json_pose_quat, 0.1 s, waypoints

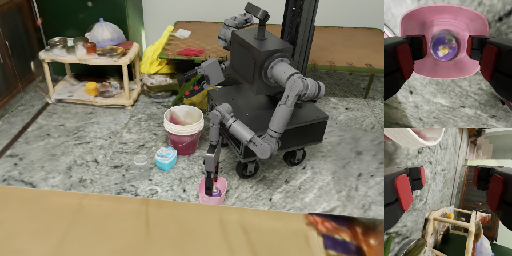R 283 -439 344, 93 0 -36, 36 -1 93, 106. L 351 241 95, 0 -1 -100, -62 -78 1, 95. Camera 911 1474 1402, -28 -78 -56, -94 34 0
{"right": {"position": [0.283, -0.439, 0.344], "rotation": [0.395, 0.587, 0.581, 0.403], "gripper": 0.106}, "left": {"position": [0.351, 0.241, 0.095], "rotation": [0.004, 0.944, -0.330, 0.002], "gripper": 0.095}}

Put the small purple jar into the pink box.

{"right": {"position": [0.282, -0.441, 0.343], "rotation": [0.395, 0.587, 0.582, 0.402]}, "left": {"position": [0.344, 0.234, 0.096], "rotation": [0.005, 0.946, -0.325, 0.004], "gripper": 0.096}}
